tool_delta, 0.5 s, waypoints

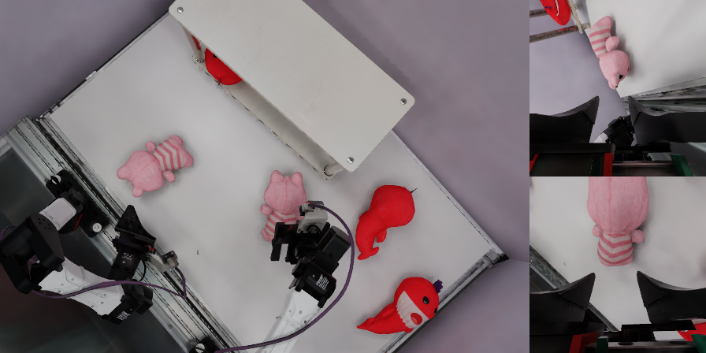R 62 1088 -96, -25 86 45, 96 28 0, 84. L -344 1087 -34, 24 49 84, -23 87 -44, 60. Camera 1191, 0 100 6, 100 0 0

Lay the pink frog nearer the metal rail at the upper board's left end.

R500500500 L463512501506490513500
